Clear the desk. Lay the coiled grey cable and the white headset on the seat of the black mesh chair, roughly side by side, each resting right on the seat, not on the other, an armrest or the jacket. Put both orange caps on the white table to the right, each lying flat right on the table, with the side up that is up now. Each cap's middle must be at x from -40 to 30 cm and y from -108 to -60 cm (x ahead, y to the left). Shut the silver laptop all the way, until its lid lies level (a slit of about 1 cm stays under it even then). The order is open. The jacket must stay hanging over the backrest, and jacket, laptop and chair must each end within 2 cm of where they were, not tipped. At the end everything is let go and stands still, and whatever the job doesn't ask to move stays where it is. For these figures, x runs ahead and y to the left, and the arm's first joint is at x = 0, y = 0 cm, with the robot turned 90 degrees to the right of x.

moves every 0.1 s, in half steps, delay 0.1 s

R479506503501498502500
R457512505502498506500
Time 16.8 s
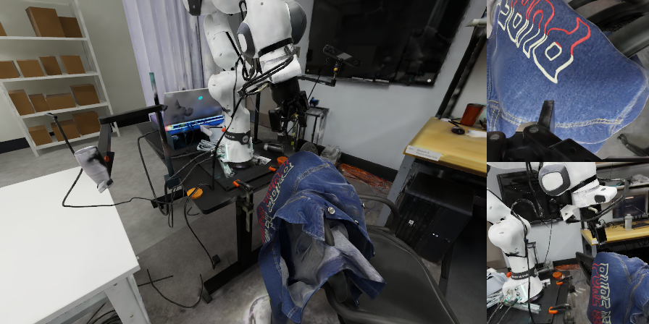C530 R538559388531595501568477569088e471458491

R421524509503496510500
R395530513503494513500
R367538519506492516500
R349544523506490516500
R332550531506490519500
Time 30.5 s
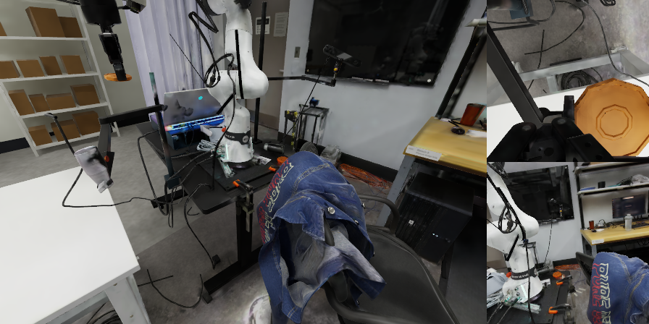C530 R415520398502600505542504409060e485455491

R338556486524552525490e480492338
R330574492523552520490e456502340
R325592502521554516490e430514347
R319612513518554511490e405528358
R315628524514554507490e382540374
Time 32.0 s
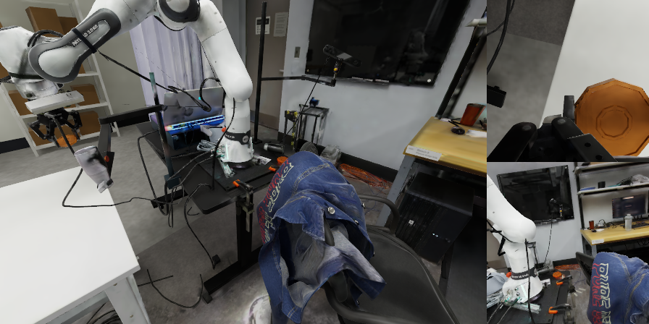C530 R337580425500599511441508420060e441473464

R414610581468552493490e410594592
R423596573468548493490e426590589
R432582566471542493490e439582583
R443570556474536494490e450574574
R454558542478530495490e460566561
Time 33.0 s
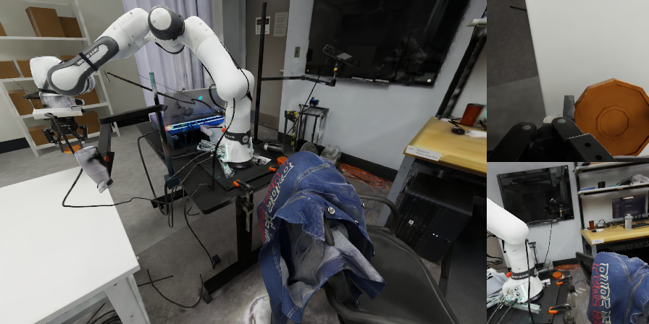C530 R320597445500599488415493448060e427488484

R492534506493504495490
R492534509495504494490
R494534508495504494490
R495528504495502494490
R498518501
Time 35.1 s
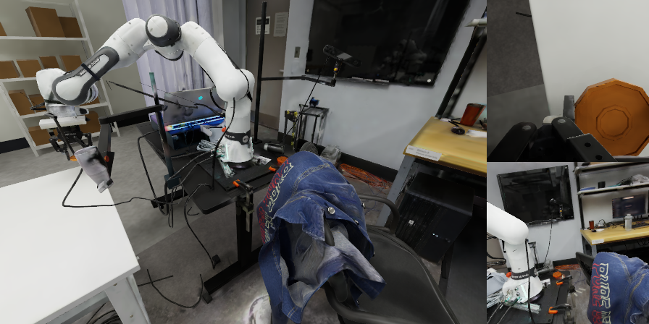C530 R320609447504599486414496449060e424495486

R484606487
R481590487
R478568490497502505490
R475552490498504504490
R477536491
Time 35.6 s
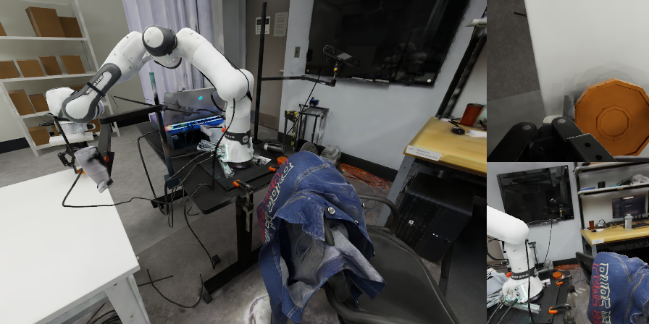C530 R322624447504599486414496449060e420502486

R477526491
R477520491
R478520490
R479520491498502504527
R481520490498502504527
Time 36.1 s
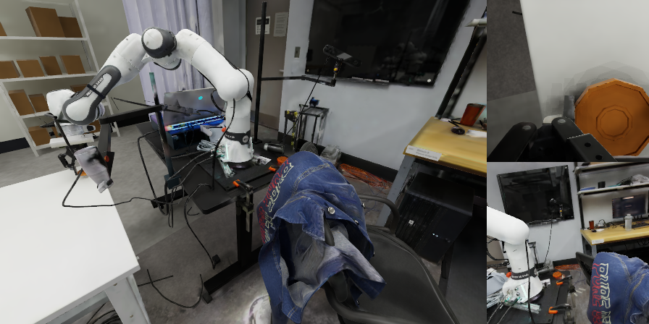C530 R321626447504599486414496449060e419504486

R482520491498502504527
R488516495500502503522
R492508497498502501509
hold
R500496500
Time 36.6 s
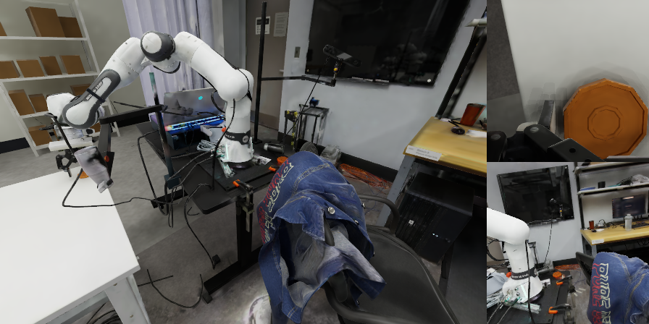C530 R319629446502599485414494449087e418506485

R503494500
R504496499
R504496499
R504496499
R504496499
R504496499
R506496500
R506496500
R504496502
R504496502
R504496502
R505496503
R505498503
R505498503
R504498502
R506498500
R503498500
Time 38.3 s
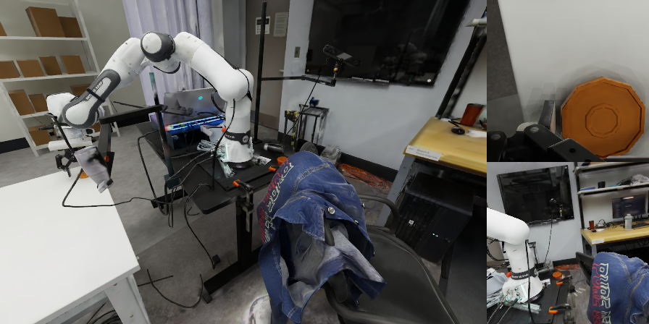C530 R318629446502599485414494450087e418507485

hold
hold
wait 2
R501476502
R501450502
R510414505
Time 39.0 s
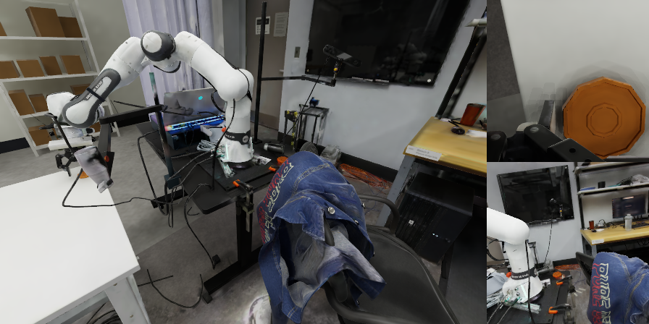C530 R318627446502599485414494450087e419505486

R516386510503500497500
R534360518
R548346525505498496500
R566338538505498496500
R583338548507496496500
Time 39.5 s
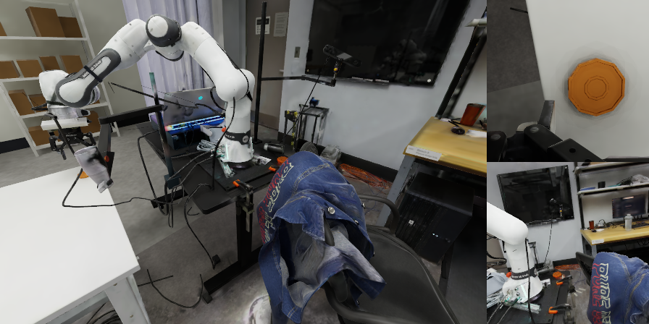C530 R320605449501599487414494449087e426492487

R599346558507494496500
R610352561507492496500e629370469
R625364564507490499500e643374452
R634370565508490501500
R645380563510492502500
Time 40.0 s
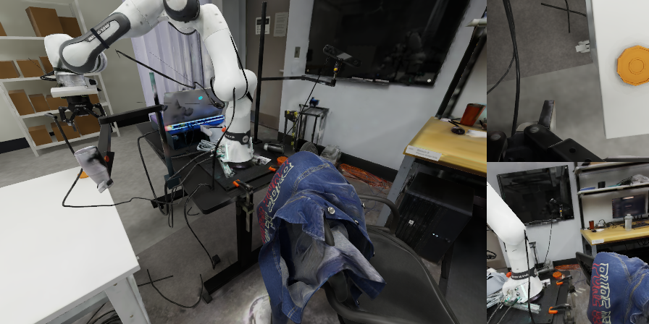C530 R337578459504600492415499447087e446470485

R655390562508492503500
R663402558507492505500
R666410556505490506500
R670424557504490507500
R670432560505492509500e701484434
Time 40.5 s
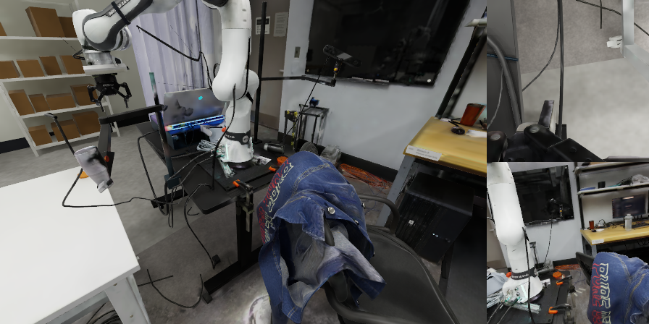C530 R366561471505600497417503444087e477455472

R668448567503492510500e698500455
R664460566499492511500e694516471
R661476568496490511500
R656486572498490510500
R646496575498490510500
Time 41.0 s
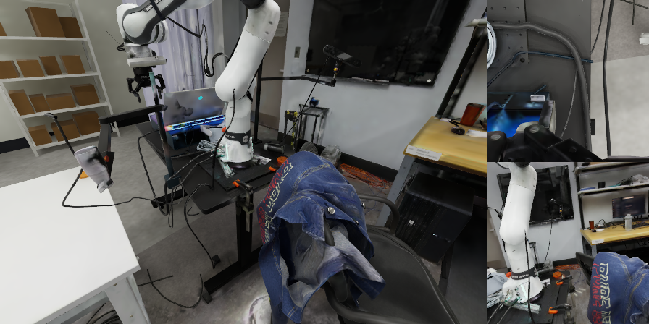C530 R399556487504600500418504443087e509455462

R638500579499490508500
R623504579501490510500e627556486
R609504578501492510500e613556491
R588502567499492508500
R575500557498490510500
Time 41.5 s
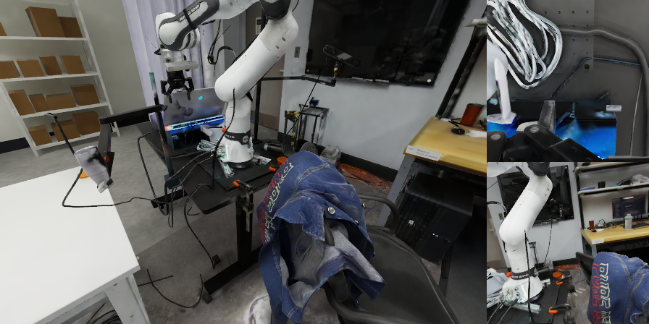C530 R426561503504600500418503443087e531463457

R557496549499490508500
R547492546501492507500e556536504
R524484532501492507500e543526513
R506478516499492508500
R491474505498492507500
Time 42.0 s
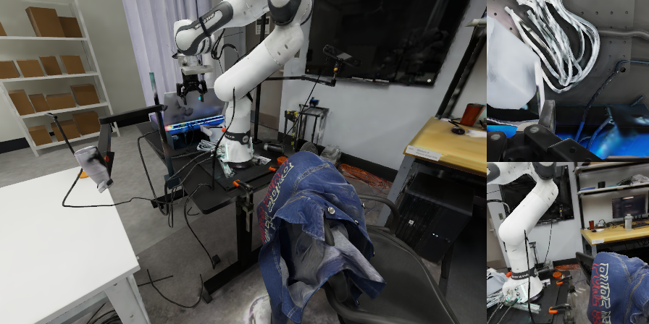C530 R439565512503600500418502442087e539469455

R486472502500492506500
R484472500500492506500
R483472501500492506500
R484472503501492504500
R490478503
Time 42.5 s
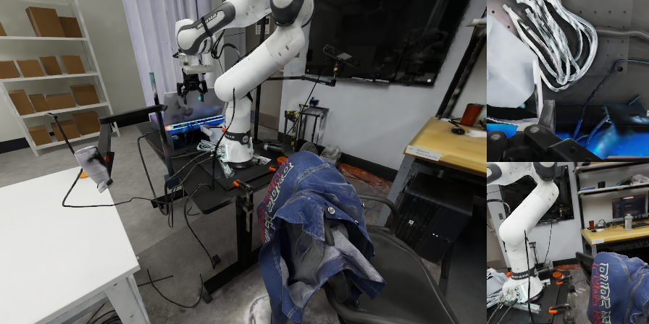C530 R438564512501600500419501441087e541470456

R495486504
R500494503
hold
hold
hold
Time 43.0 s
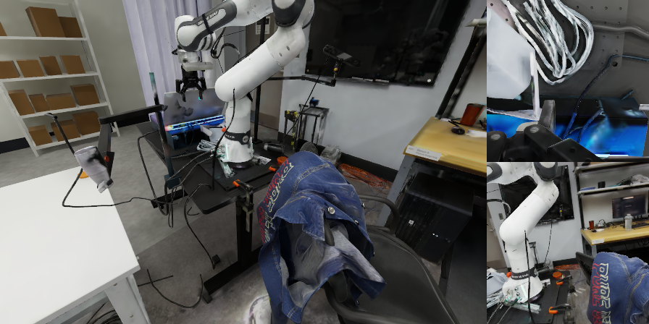C530 R437561512500600500421500439087e542470457

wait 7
R489498515
R476494531
R457486558
R440480580e418436567
R422474603e388420588
R406472615496500495500
R394470619495500494500
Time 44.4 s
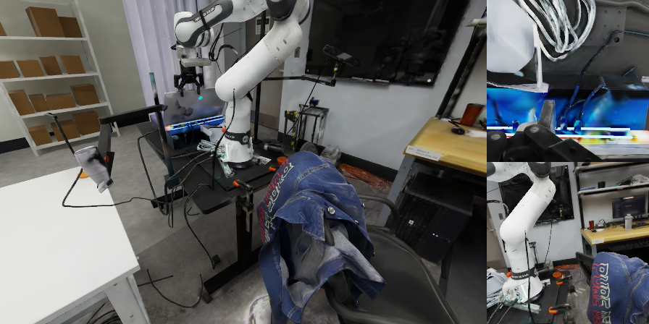C530 R432556521497600501420499440087e536466462

R386468631
R378474644
R373482647
R371500647
R369516648
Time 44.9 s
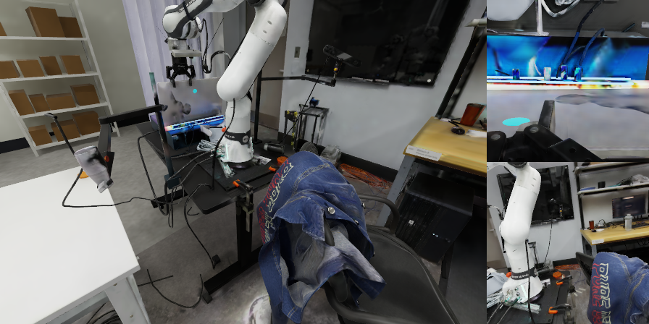C530 R418549541499600499420499440087e516456475

R369534646
R369548646
R373566640
R376578638
R382596630
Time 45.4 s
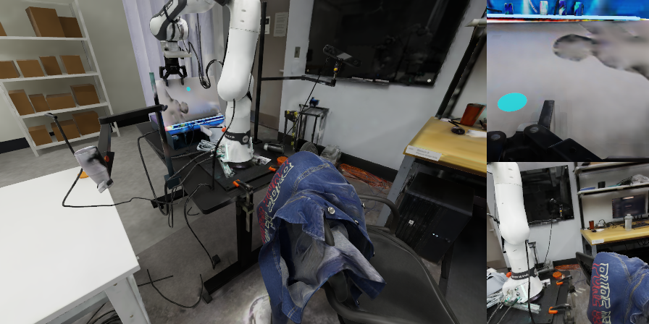C530 R401552562500600498420499440087e488454485

R388610622
R399626613
R408636605
R419648590
R428654579
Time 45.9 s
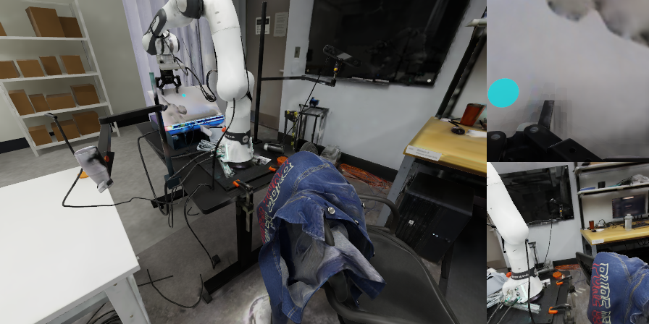C530 R387569580501600499420500439087e462462495

R441652561
R452646546
R463628531
R473612521e437564522
R478588514e448552513
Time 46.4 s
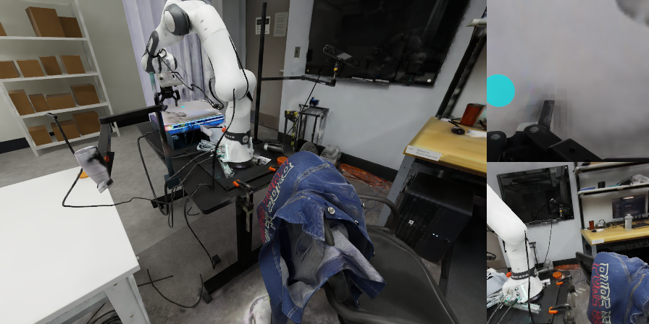C530 R380591589502600500421501439087e447474503

R482570513
R483548511
R485536510
R487528509
R487526509
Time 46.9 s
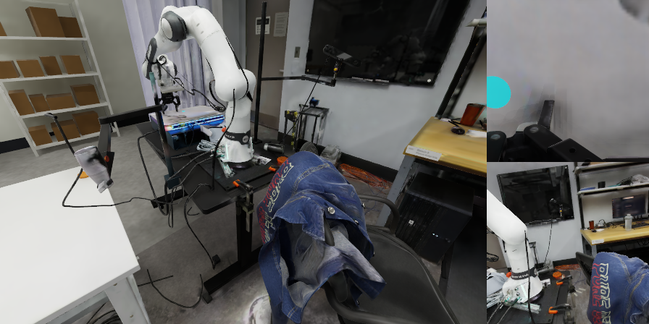C530 R380599589501600499421500439087e443478504

R487526509
R487526509
R488524508
R491520505
R495516504
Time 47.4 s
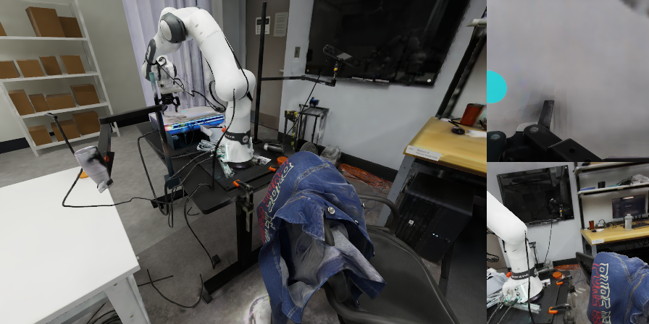C530 R378600590500600499421500439087e441480504

R500516500
R502516499
R503516497
R503516497
R503516497
R503516497
R503516497
R503516497
R503516497
R503494497
R506474498
R515442490
R525412484497500497500
R553382460492500494500
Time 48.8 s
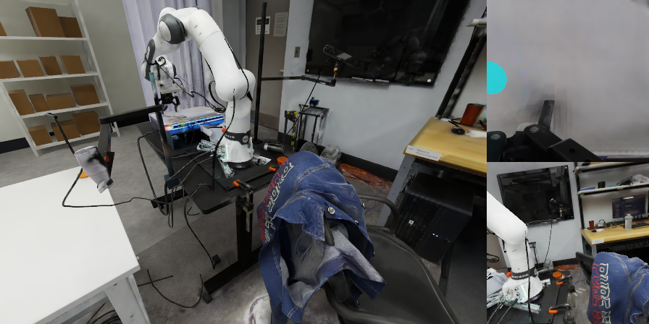C530 R378599591500600501420500439087e442479503

R580360440489500491500
R617362416485500489500
R648376393483502486500
R672406375480502486500
R682430366479502484500
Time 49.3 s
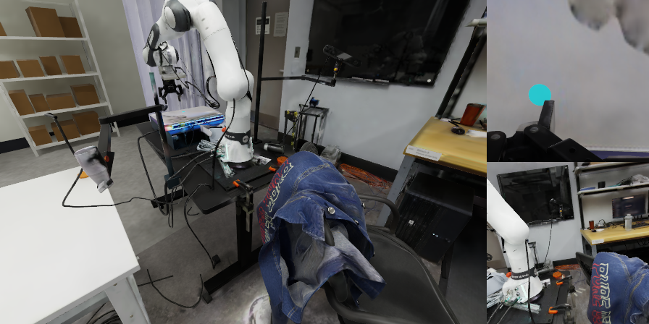C530 R391580585507600495421502438087e452469498

R690456365479502484500
R689472368481500484500
R689484373481500484500
R689492376483500486500
R678496382484500487500
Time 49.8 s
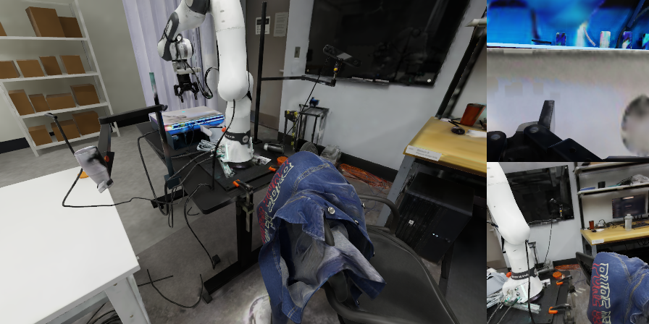C530 R423576568519597483422504438087e474457492

R670500392485500489500
R654502403487500490500
R639502413489500491500
R620500424494498492500
R606500433495498494500
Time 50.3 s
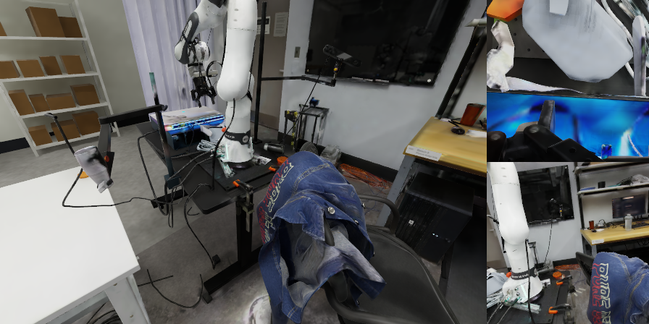C530 R451579554527592472422504437087e491454488

R585496443
R573494451499498496500
R551490462
R534486469e568504478
R522484476e560504481
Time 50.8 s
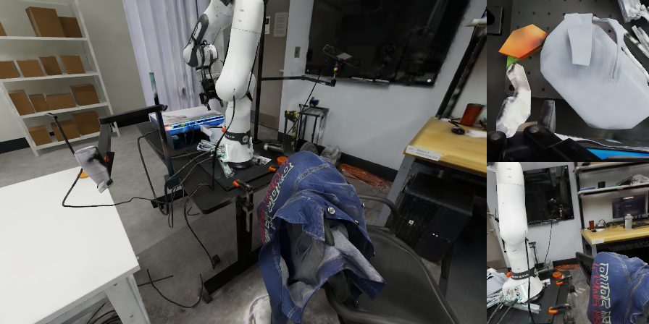C530 R463582547530590469423504437087e499454486

R516484479
R513484478
R513484478
R507484481
R500484487504500505500
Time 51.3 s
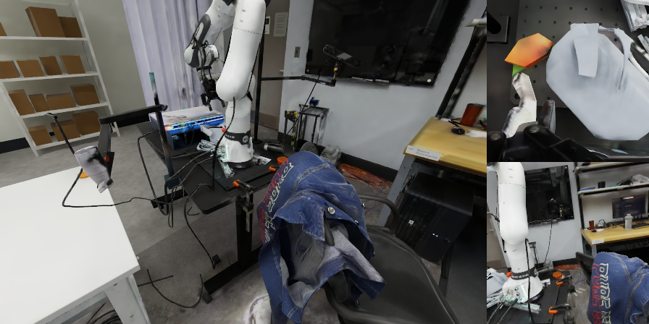C530 R465582546533589469423506437087e502454485

R493484495504500507500
R493486501502500506500
R495490504
R498496504
R501502504
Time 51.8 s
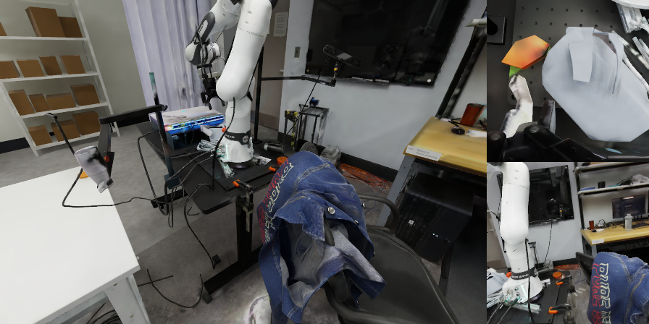C530 R465579544530591470423505437087e507454483

R501504504
R501504504
R501504504
R501504504
R501504504
R501504504
R501504504
R501504504
R501502504
R501502504
R500500506
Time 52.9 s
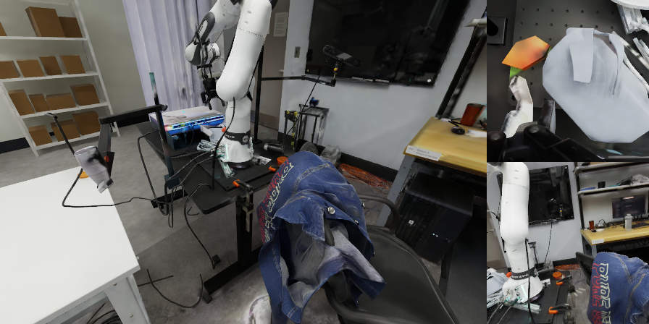C530 R465580544531590470423505436087e507454483

R497498505
R497498505
R497498503
hold
hold
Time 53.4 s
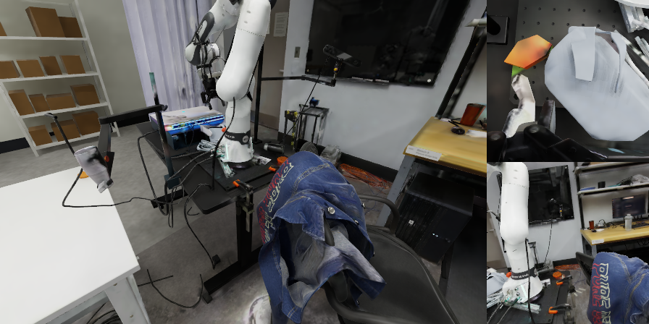C530 R465579545531590471423506437087e506454484

hold
R505530496
R512558492498498501500
R515566490
R523580481
R525578476
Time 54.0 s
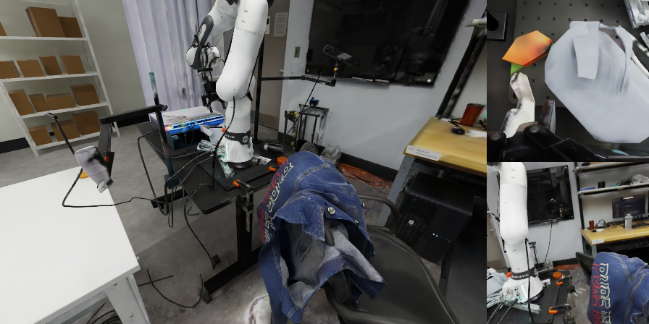C530 R466585545531591472423507436087e503454485

R522572473
R518560474
R515550477
R512540480
R507534481497498505500
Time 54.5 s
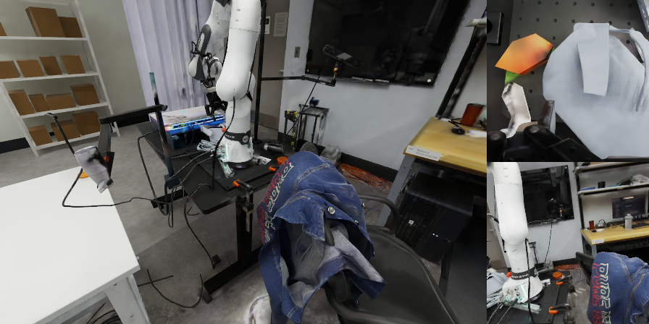C530 R470597542533590472424508436087e496454488

R506530482497498505500
R506526482497500505500
R504526483
R504524483
R504524483
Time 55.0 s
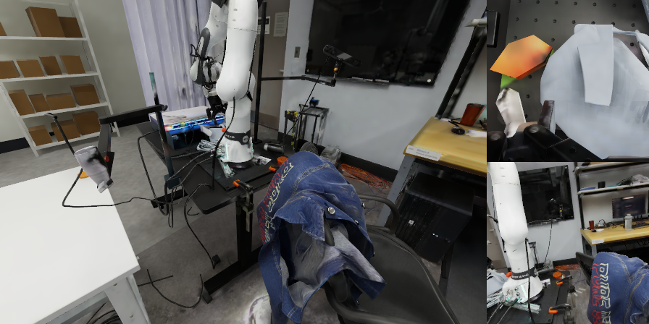C530 R472601541533590472424507435087e494454489

R503520485
R501514486
R500510487
R498506488
R498506488497500505500
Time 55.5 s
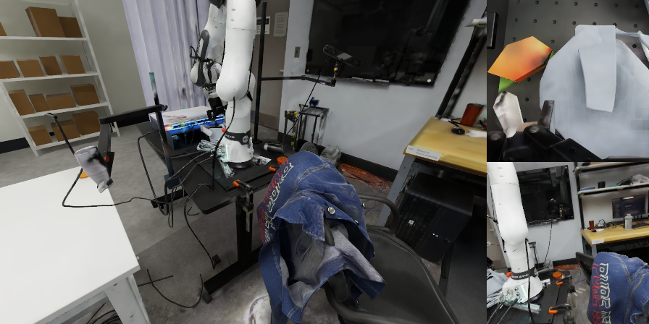C530 R472603540533590472424508435087e492454490

R498506488497500505500
R498506488
R498504491
R495500494
R493498495
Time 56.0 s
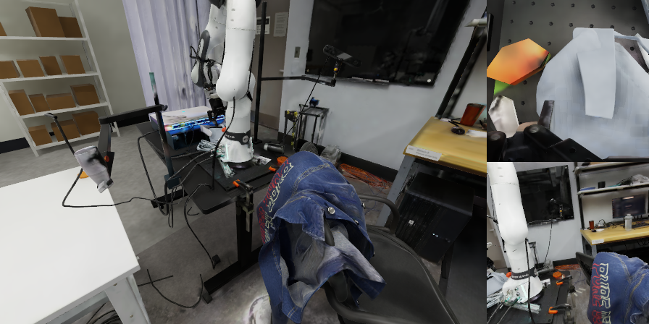C530 R473604539531590470424505436087e492454490

R493498498
R496498498
hold
hold
hold
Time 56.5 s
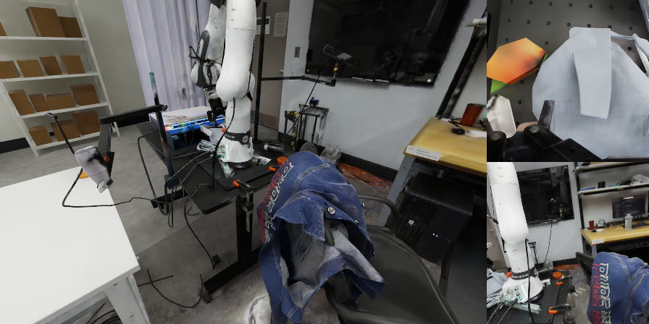C530 R472604539531590470424505435087e492454490

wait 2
R497498500501500502460
R497498500501500502460
R497498500501500502460
R499498498501500502460
R504498499502500499460
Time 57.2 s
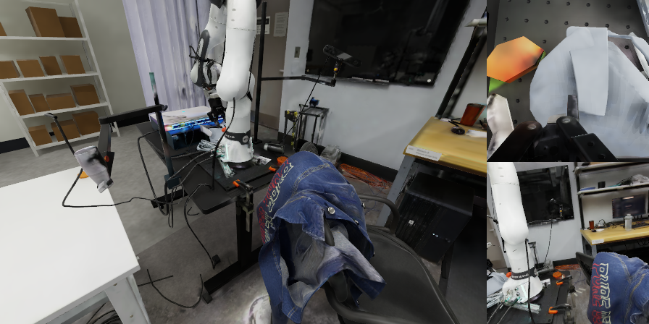C530 R471604539530591470424504435053e492454490

R507500499502500499460
R507500499502500499460
R507500499502500499460
R507500499
R507500499
R507500499
R507500499
R506478498
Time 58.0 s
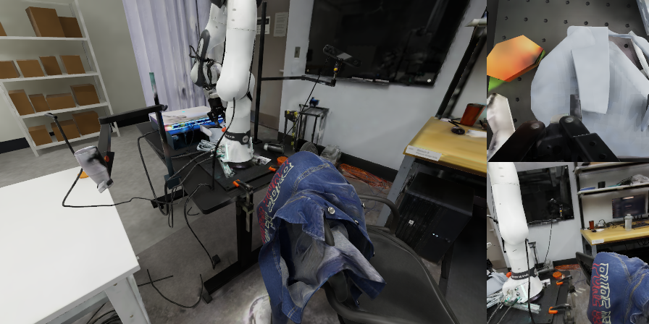C530 R471603539530591470424504435052e493454490

R504456499
R500422497
R490392498
R477356498500500503490
R469332500501498504490
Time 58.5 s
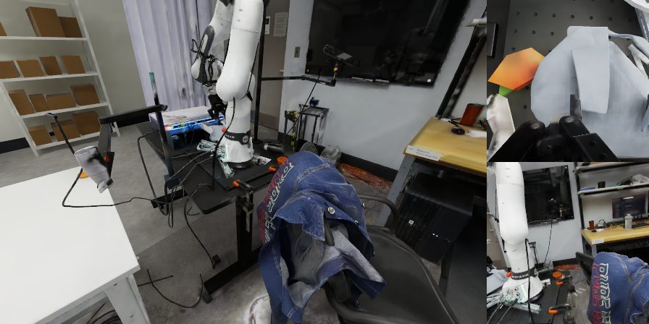C530 R473596538533590470425506435052e502454486

R457310499503494503490e631526444
R452300496503492503490e610526453
R440296491501490502490
R427298486501488502490
R411304476500486500490
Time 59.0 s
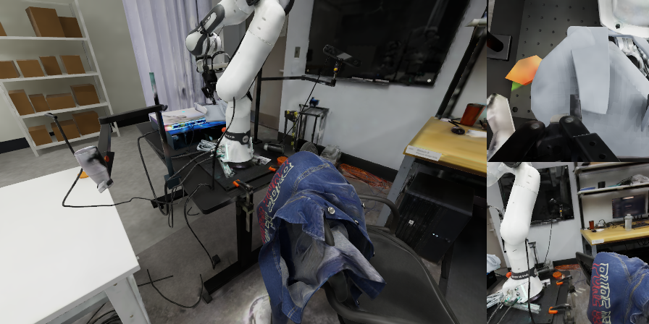C530 R466566537532591473427506432052e522458477

R397308469497484500490
R389314456496480498490
R382318445496478498490
R381326428495472497490
R378334415495468497490
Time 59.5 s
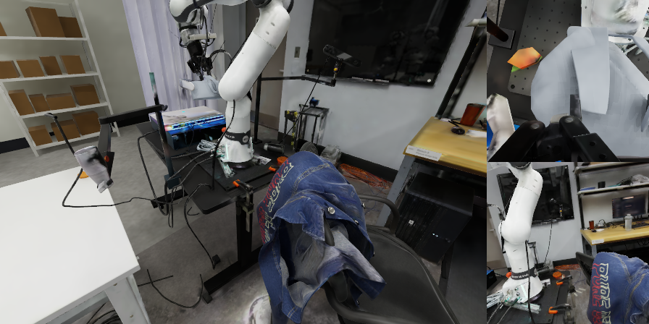C530 R452534531534592478435506424052e524458477

R379348398493464495490
R376356385492460494490
R378368370494456492490
R381376360494452492490
R383386347494448492490
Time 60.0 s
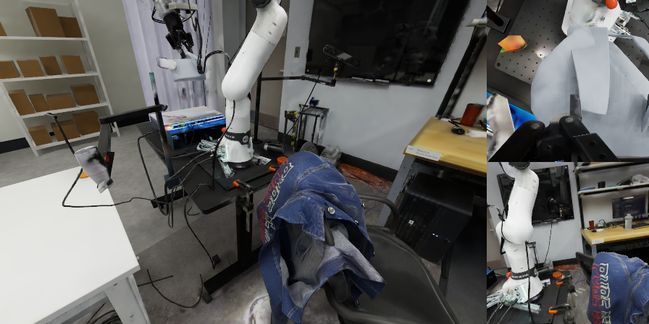C530 R436509513537592487453507412052e517456478

R387394339491446492490
R394402330491444492490
R400410325491440492490
R421420315492434491490
R442428305492430491490
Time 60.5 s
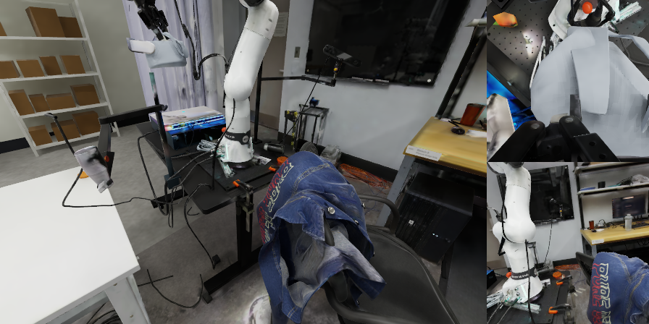C530 R421492486540592501482509402052e506454478

R472442298491426489490
R495452294491422489490
R523464299491420489490
R543472301491420489490
R564482306491420489490
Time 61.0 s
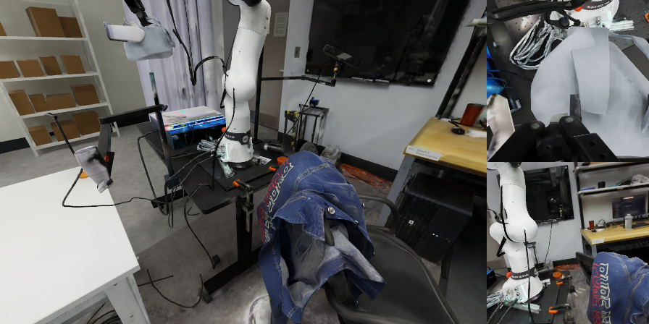C530 R421484453536591519524511404052e499453474

R576488312492420488490
R588496317493422485490
R599500323493422485490
R606504328494424484490e482502460
R610508330494424484490
